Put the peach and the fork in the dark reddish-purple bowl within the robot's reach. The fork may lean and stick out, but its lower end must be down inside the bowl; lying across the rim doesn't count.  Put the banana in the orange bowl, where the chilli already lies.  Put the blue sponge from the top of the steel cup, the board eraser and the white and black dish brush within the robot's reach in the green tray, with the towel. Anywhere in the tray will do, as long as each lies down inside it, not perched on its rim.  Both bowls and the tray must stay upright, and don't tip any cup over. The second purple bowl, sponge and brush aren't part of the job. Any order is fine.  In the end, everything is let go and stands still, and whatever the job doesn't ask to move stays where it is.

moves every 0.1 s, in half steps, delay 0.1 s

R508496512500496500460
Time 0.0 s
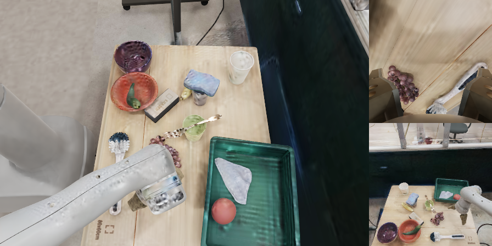C563 R480698295492598519420505441146e408585257

R518492524498490500460
R540484554496474498460
R558476578496460496460
R572466600496442492460
R578460608494430490461
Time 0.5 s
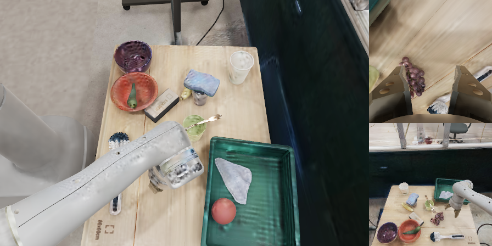C563 R489695306490599514435505424074e418584264

R576452610494426490477
R572446606494424490491
R574452604496422488500e562470588
R576460606498422488500e558472590
R576474608500432488500
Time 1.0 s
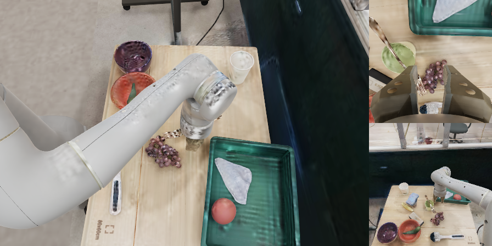C563 R508684332493600504501504400043e436581284

R576488608500438490500
R560508588500456494500
R544520570502472496500
R524528536500484498500e524506536
R508532514500494500500e512500520
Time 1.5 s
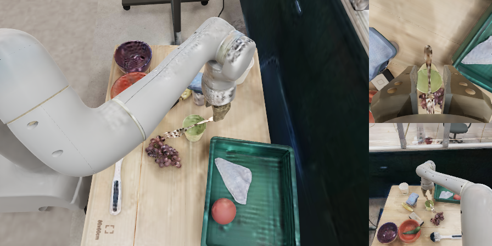C563 R524683354499600503542504409043e448582300

R500518500
R498506500
hold
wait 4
R500518500
R500534500
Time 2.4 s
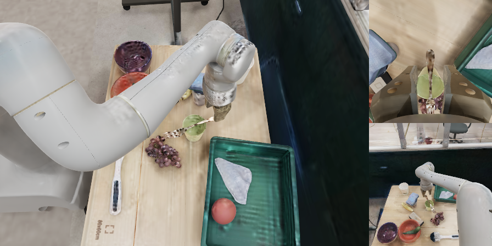C563 R524686355499600503544503410043e450583303

R498552498
R498558498
R498546498
R500530498
R500514498500500500460
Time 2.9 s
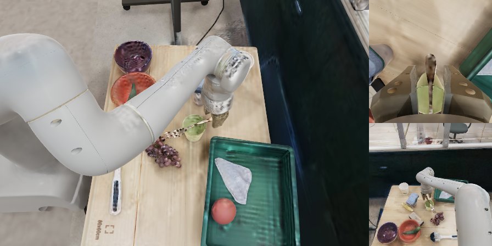C563 R524697355499600504544504410043e452588303

R500506498500500500460
R502500498500500498473
R502500498500500498485
R500498498498500500485
R500498498498500500485
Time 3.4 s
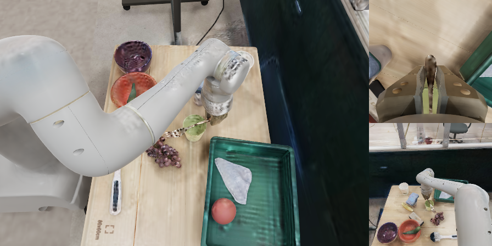C563 R524699355499600503544503410016e452588303

hold
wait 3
R500484500
R500468500
R500432502
R502406502
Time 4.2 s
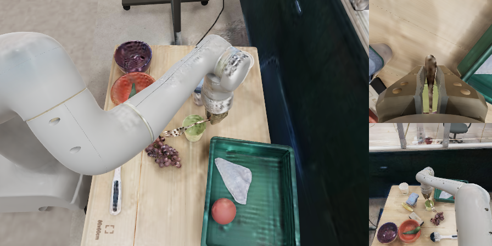C563 R524694354499600502544502410016e451586303

R496404520
R484418536
R460444574504498494490
R442462602506498490490
R434476616508498484490e476450522
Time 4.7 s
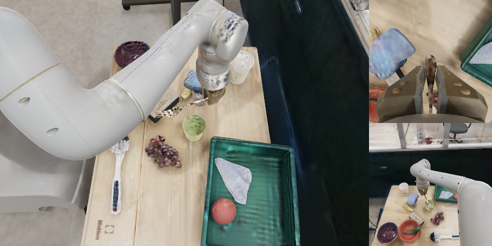C563 R518676364502600504543503410016e446575304

R434482620510498478490e476452522
R430484618512496476490
R430484618514496474490
R430484616512496470490
R428484620512494470490
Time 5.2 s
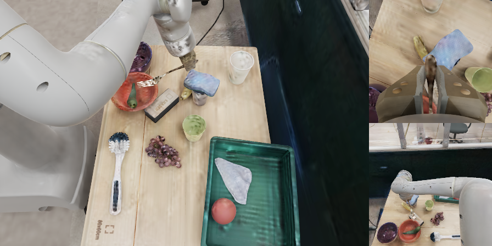C563 R503672394524596514542503409016e441566310

R426486622512494472490
R426490622514496472490
R426496622512494474490
R424500620510494478490
R436508598506494486490
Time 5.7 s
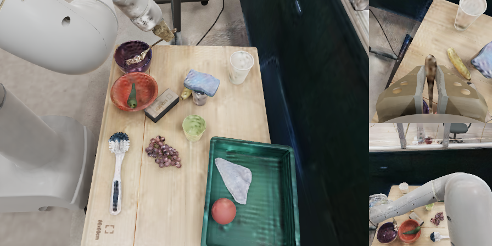C563 R487669423548584524543502410016e442562324

R448518578502494492490
R472526542502498494490
R482532522
R494522504
R498510500
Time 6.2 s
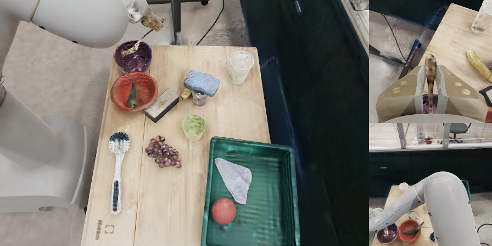C563 R478673436553580528545502411016e447566338

hold
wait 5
R500512500
R500526500
R498552500
R498570500
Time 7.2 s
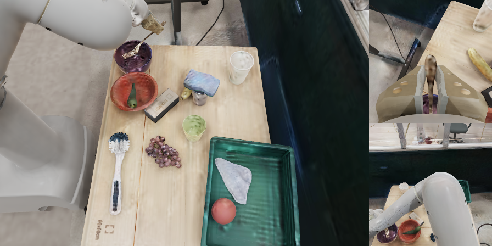C563 R479677436553580528545501411016e449568339

R496568500
R494554500
R496536500
R496524500
R498512502500500500520
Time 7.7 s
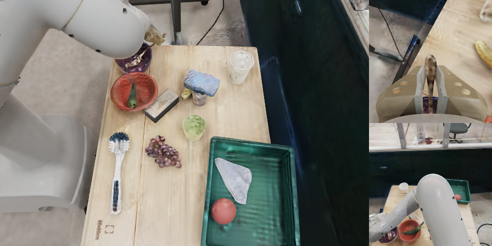C563 R478690436553580528545501411016e454576344

R498504502500498500520
R500500500500500500515
hold
hold
hold
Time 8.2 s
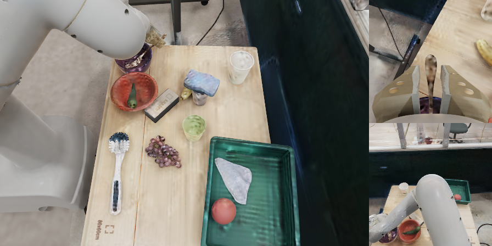C563 R478691436553580528545501411034e454576344

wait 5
R492488496
R484474494
R480440494
R480414492
R496414482502498498540
R510428470502498498540
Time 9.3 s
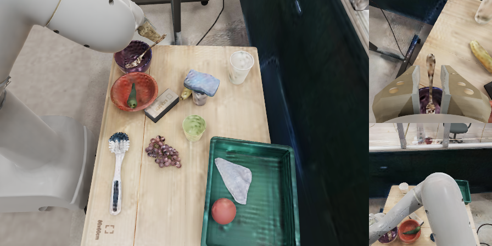C563 R474679434552581528545501411042e449569338

R530452430500502502540
R542466398498506504530
R552482374496510506517
R554492370496512508506
R556502364496514510500
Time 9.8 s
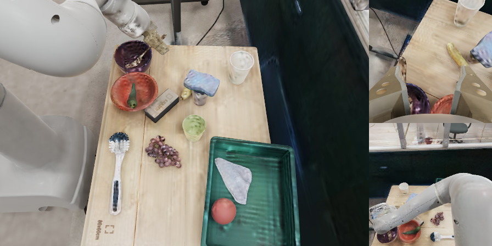C563 R482671413549583525543502410098e438560318

R554506366496516512500
R554508366494516512500
R554510368494516514500
R552512370496518516500
R550514370496518516500
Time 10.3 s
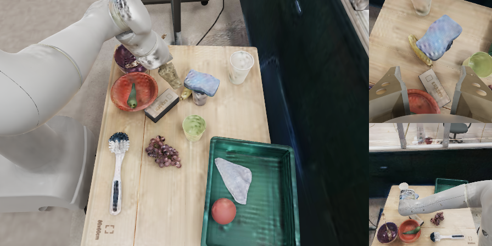C563 R495673380541590515532502405099e428558299

R550518370496518518500
R550520370496520518500
R548522370498520518500
R546524372498518518500
R548524370498518518500
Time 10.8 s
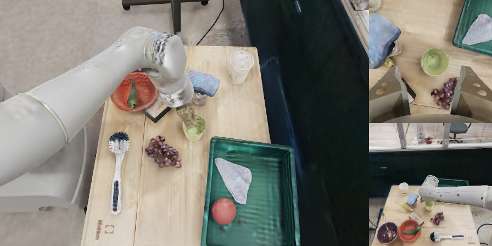C563 R507677348527596507518503402099e425562288

R546522374498518518500
R546522374498518518500
R546522374500516518500
R546522374500516516500
R546522374500514514500
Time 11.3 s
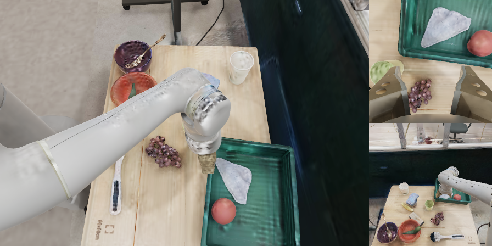C563 R519682315512599503503503400099e429571282

R546522376500512514500
R544524378500512512500
R538528402500510508500
R528532426500506506500
R516534462
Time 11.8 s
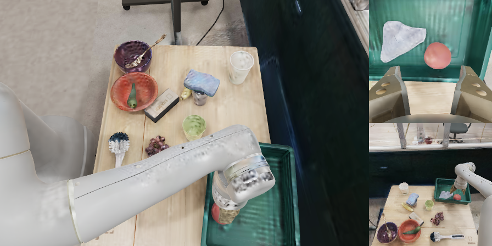C563 R530686286503600503494503400099e436583279

R506536488500502504500
R502522502
R500510502
hold
hold
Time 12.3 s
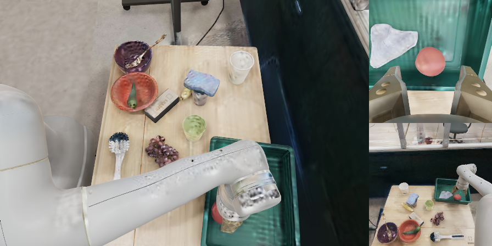C563 R531691282501600503492503400099e440589279

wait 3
R500512500
R500524500
R500552500
R498572500
R496568500
R496554500
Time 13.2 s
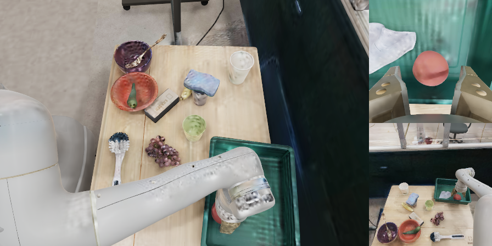C563 R531702283501600503493503400099e441594279

R500534500
R500524500
R502510500500500498460
R500504500500500498460
R498500498500500500460
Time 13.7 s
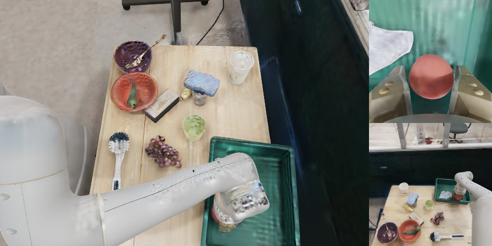C563 R531709283501600503493503400078e443598279

R500498498500500500460
R500498500500500500460
R500498500500500500460
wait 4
R500484500
R500470500
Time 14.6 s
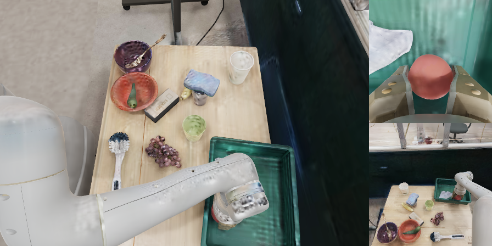C563 R531708283501600503493503400071e442597279

R502448500
R500434500
R502414502
R502402502
R490406526
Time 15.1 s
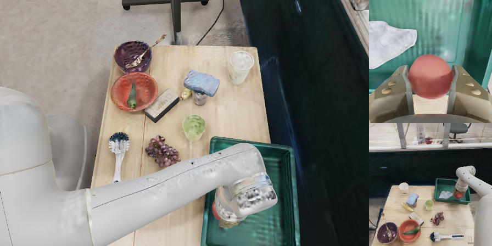C563 R530693283500600503493503400071e439589279

R478416550
R456442582
R442462602
R434480612500496500490
R434490614
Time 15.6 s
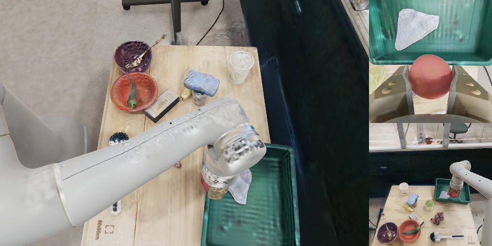C563 R520678301500600503492503400071e432575281

R434496614500494498490
R434496616500494498490
R434496616
R434498618500494500490
R436500618500492500490
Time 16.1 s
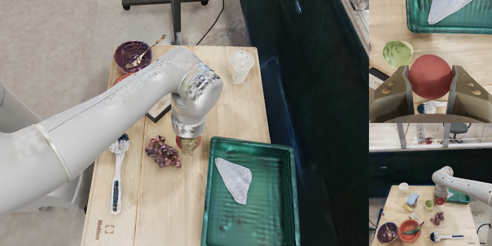C563 R503678330501600503493503400071e428566286

R434500620500494500490
R434500620500494500490
R434500618500494498490
R434502620500494498490
R432502620500492500490
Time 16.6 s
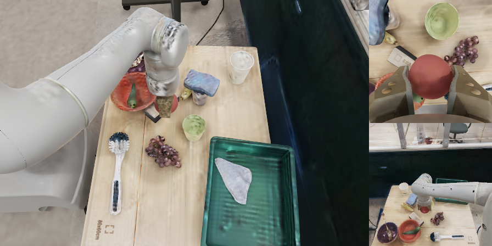C563 R486679359501600503496503400071e431562295

R432502622500492500490
R432502620500494500490
R430502622500494500490
R430502622500494500490
R430504620500492500490
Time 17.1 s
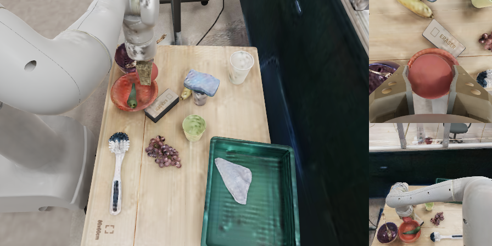C563 R469679389501600503498503400071e438562311

R428506620500492500490
R428510616500494500490
R432514612
R450528582
R462540558
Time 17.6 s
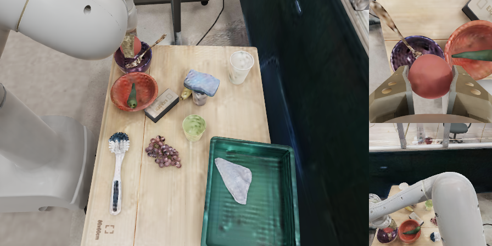C563 R453681417501600503500503400071e446565332

R482542526
R492540508
R500524498
R498510498
R500504500
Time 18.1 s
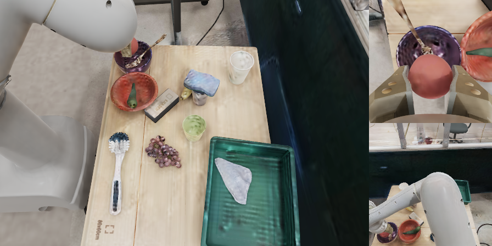C563 R449688422501600503501503400071e450569340

R500504500
R500504500
R500504500
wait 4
R500512500
R500524500
R498546498
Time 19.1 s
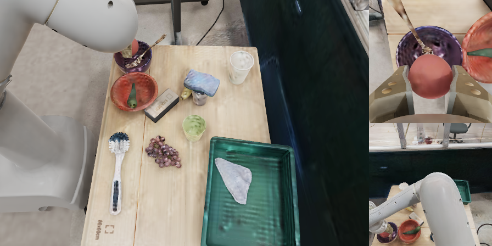C563 R449690422501600503501503400071e451570341

R498562498
R496560496
R496548498
R498530498
R498520498
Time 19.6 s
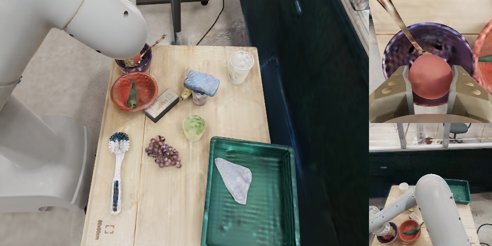C563 R449702422501600503501503400071e455576344

R500510500500498500514
R498504500500498500512
R498500500500500500509
R500500500
hold
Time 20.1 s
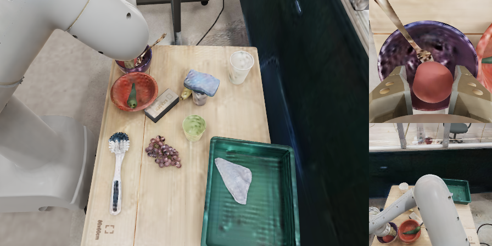C563 R449704422501600503502503400082e455578345

hold
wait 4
R500486500
R500470500
R500440502
R502422500
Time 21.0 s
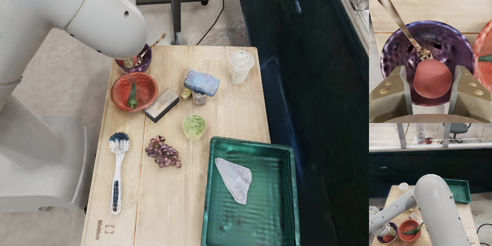C563 R449701422501600503502503400082e454576344

R512424500502500500477
R520434498502498500477
R556450488500490502488
R592460480500480504500
R618468470500474506500
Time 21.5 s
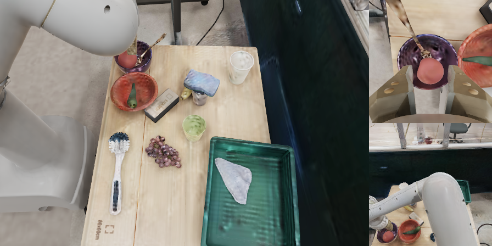C563 R456685421499600503511503401059e450569338

R626472468498468510500
R628470466498464510500
R626466468496460510500
R626474468494460510500
R626484474496458510500
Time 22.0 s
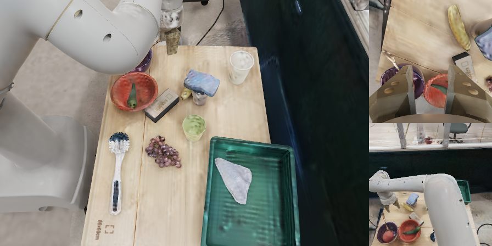C563 R488676413490599498546503411059e454574336

R612510476496464510500e526528558
R598528480494470508500e524528566
R568564488492472504500
R538596494494474504500
R514608496496482504500
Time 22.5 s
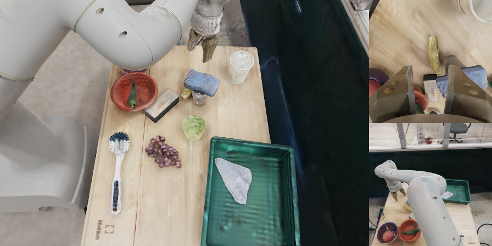C563 R512683408485598490572504431059e460583348

R504604498496490502500e516538534
R498576498e508518530
R496546496
R498520498
R500508498
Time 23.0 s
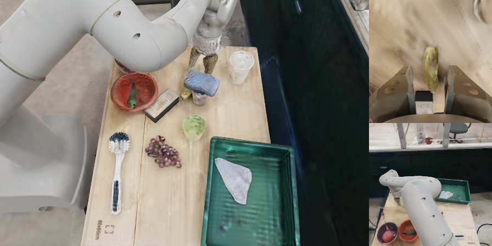C563 R513702407485598487577503436059e464591354

hold
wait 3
R498514498
R496528494
R492544490
R492552488
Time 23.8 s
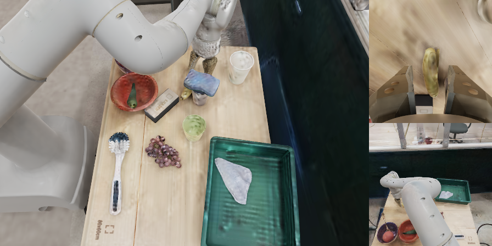C563 R513706407485598487577503436059e464593354

R490542490
R492528492
R496512498500502502460e500496506
R498504498500502502460e498494508
R500500500500500500460
